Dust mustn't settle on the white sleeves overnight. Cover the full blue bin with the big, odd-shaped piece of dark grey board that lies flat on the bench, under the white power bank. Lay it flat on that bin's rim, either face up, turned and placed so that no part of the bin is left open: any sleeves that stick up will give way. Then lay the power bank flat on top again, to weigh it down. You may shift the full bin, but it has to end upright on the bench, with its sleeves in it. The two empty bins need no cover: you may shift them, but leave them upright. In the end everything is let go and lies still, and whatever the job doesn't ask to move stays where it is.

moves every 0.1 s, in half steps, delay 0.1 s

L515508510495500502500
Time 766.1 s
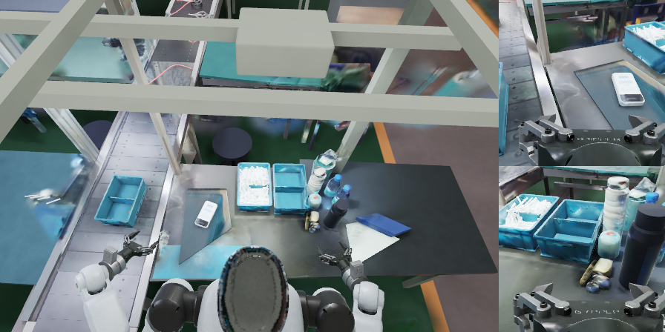C556 R588795344480557580597501523102e576759198 L391795354533556576591502459102e409768223

L531514519491498505500
L548516530488500505500
L555518534488500505500e472494515
L557516534488500505500e441462507
L558520531486500506500
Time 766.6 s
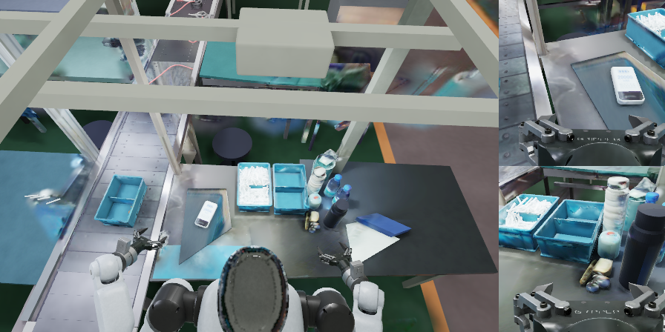C556 R588795344480557580597501523102e576759198 L401800361528565570592501462102e400762226

L556526527483502507500
L557536519480502508500e358346553
L557534521483502507500
L556530523483502507500
L554528526483500507500e427420613
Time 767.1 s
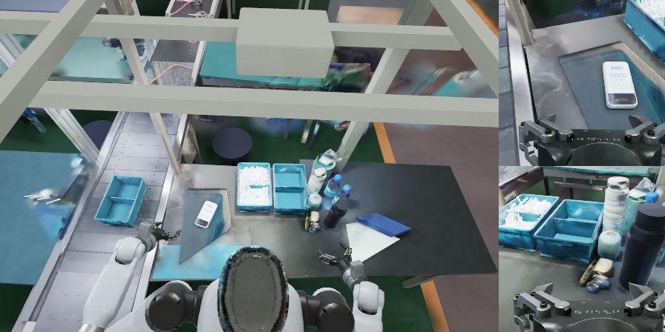C556 R588795344480557580597501523102e576759198 L415806370524575561593501463102e372734240

L554528526485500508500
L552528526486500506500
L550524529486500506500e466424642
L547522532486500506500e477390665
L544524528485500508500
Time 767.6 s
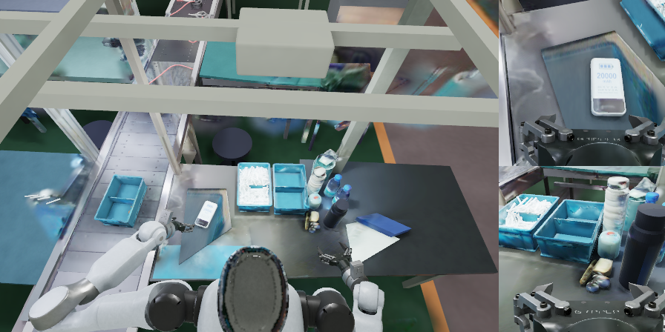C556 R588795344480557580597501523102e576759198 L429811377520584551593500464102e362716272

L522520515490500506500
L515516514493500505500
L521520512491498505500
L524512519493500505500e534438595
L515512514494500504500e532452571
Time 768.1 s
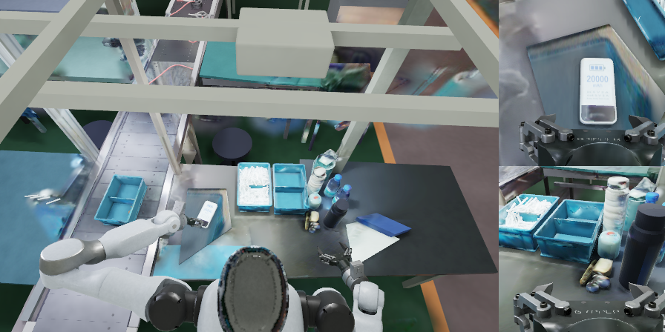C556 R588795344480557580597501523102e576759198 L437815381516589543594500465102e365699299

L507508512
L509508509496500503500
L510506507
L508502511499500502500
L505506507496498503500e517484528
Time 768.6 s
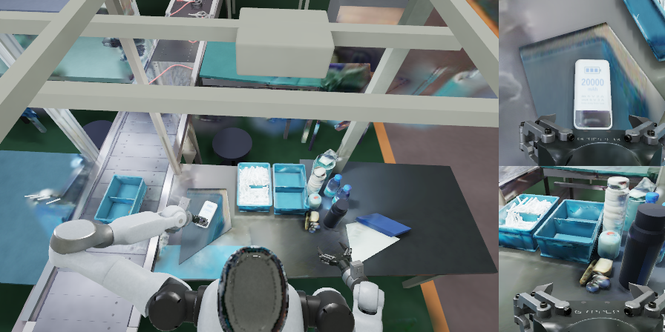C556 R588795344480557580597501523102e576759198 L440817384515590541593501464102e370692311

L507504508e519482529
L505504507
L503504504497500501500
hold
hold
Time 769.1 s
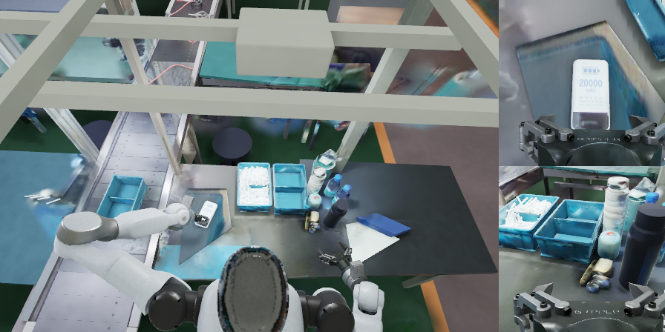C556 R588795344480557580597501523102e576759198 L441818385513591539594501465102e373690316

hold
hold
L504514511
L508528520
L508540529
L510544534
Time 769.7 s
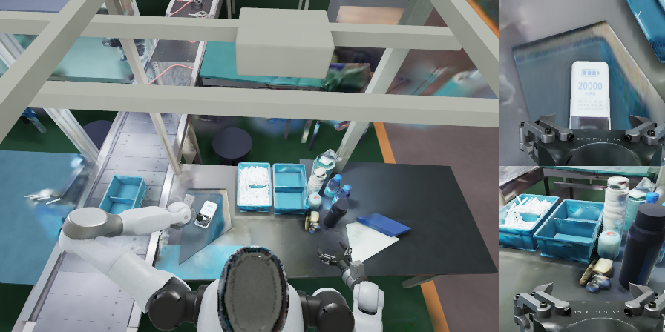C556 R588795344480557580597501523102e576759198 L443823388514591539594501465102e377691322

L508546537
L508546537
L507546532
L506546528
L503540521
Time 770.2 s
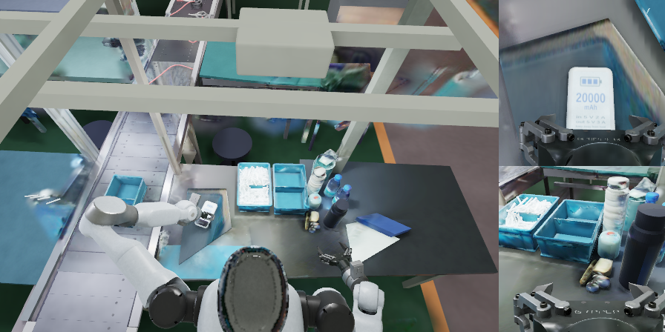C556 R588795344480557580597501523102e576759198 L446835396514591538593501465102e385696333

L501534516
L500518509500500500460
L498504504500500500460
L498498504502500501460
L499498502502500501460
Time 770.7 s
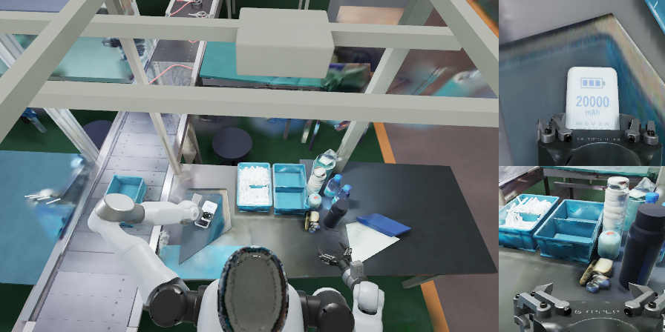C556 R588795344480557580597501523102e576759198 L446839397514591538593501465074e388698336

L499498502500500500460
L499498502500500500460
L506478496
L511456492
L529444481501496498490
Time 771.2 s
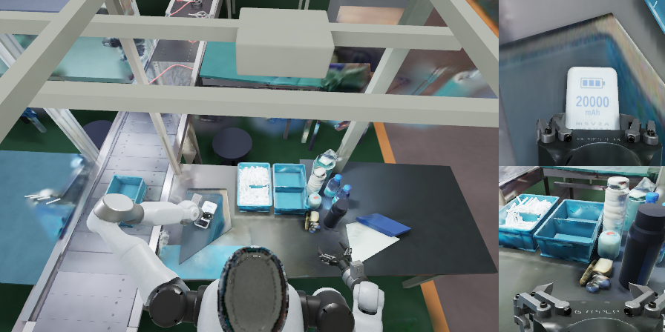C556 R588795344480557580597501523102e576759198 L447835396513591538594501465074e387697335

L540446468501492498490e483486480
L555462456501492498490e493498492
L560476454501490498490
L562488450501490498490
L561494448499490497490
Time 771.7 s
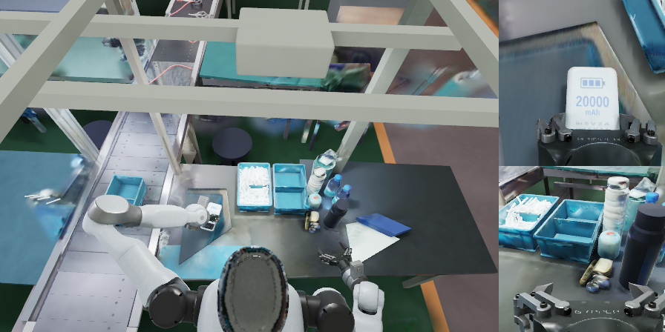C556 R588795344480557580597501523102e576759198 L457827387509591540597502475074e387696335

L562496450498490499490
L566496457500490500490
L569496463501490498490
L570498465501488498490
L573500473500488500490
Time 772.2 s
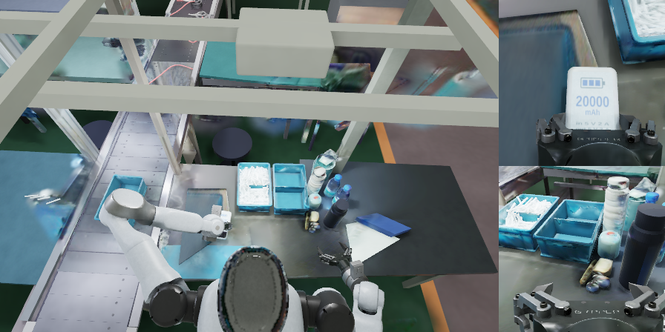C556 R588795344480557580597501523102e576759198 L472827376504591541599502487074e397700344

L575500479498488499490
L574502490501488498490
L572502498503488499490
L572502498501488498490e581516535
L573502500501488498490e581514531
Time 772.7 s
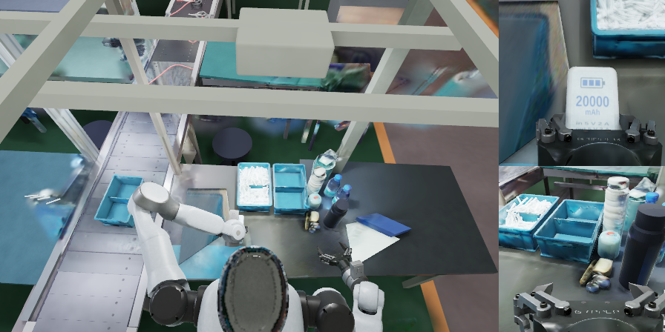C556 R588795344480557580597501523102e576759198 L491828372499591540600501499074e415707354

L572502502502488501490
L573506500500488500490
L571512501501490498490
L561516503501490498490
L539514501500494500490
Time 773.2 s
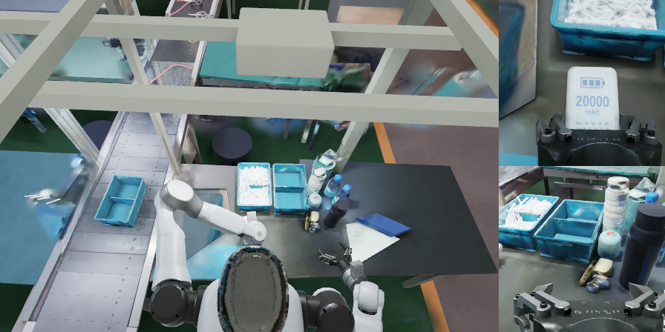C556 R588795344480557580597501523102e576759198 L508831371495591540600501508074e432713359

L527518504e522532500
L519524503e516534499
L519524498
L516518503
L513514504501498498490
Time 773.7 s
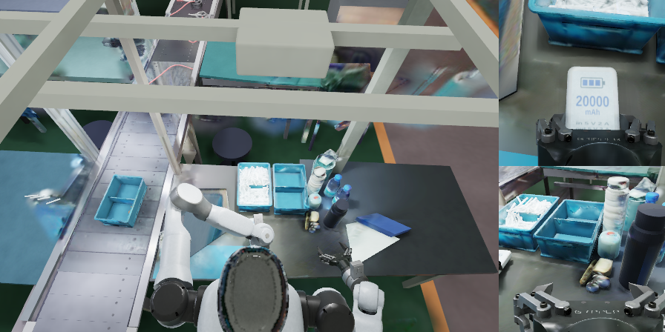C556 R588795344480557580597501523102e576759198 L513836371495591540600502509074e438719359

L508512502
L506510501
L505510503
L505510503
L505510503
